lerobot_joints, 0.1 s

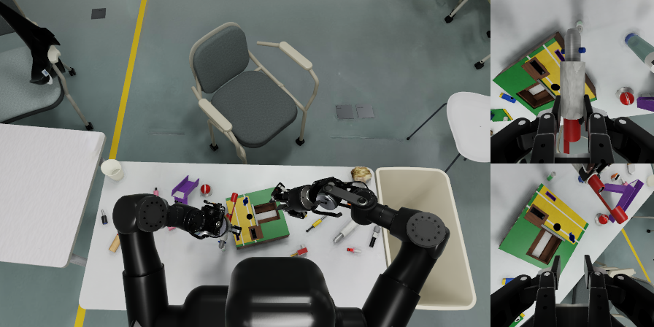R joints 95 -34 -11 92 22 2 -38, 369 -51 294, 13 50 -86, 55 68 48, 32. L joints -120 12 44 -109 10 -4 27, 306 114 206, 22 -12 -97, 27 96 -6, 28. Camera 28 29 1372, 41 3 -91, 6 -100 0
{"right_j1.pos": 95.4, "right_j2.pos": -34.4, "right_j3.pos": -11.4, "right_j4.pos": 91.5, "right_j5.pos": 21.8, "right_j6.pos": 2.4, "right_j7.pos": -38.3, "right_grip.pos": 37, "left_j1.pos": -120.1, "left_j2.pos": 12.4, "left_j3.pos": 44.1, "left_j4.pos": -109.3, "left_j5.pos": 9.7, "left_j6.pos": -4.4, "left_j7.pos": 26.7, "left_grip.pos": 32}

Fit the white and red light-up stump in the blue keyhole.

{"right_j1.pos": 98.0, "right_j2.pos": -33.8, "right_j3.pos": -15.4, "right_j4.pos": 91.6, "right_j5.pos": 24.0, "right_j6.pos": 3.6, "right_j7.pos": -35.9, "right_grip.pos": 35, "left_j1.pos": -120.8, "left_j2.pos": 7.5, "left_j3.pos": 43.9, "left_j4.pos": -105.3, "left_j5.pos": 15.4, "left_j6.pos": -9.4, "left_j7.pos": 24.2, "left_grip.pos": 0}
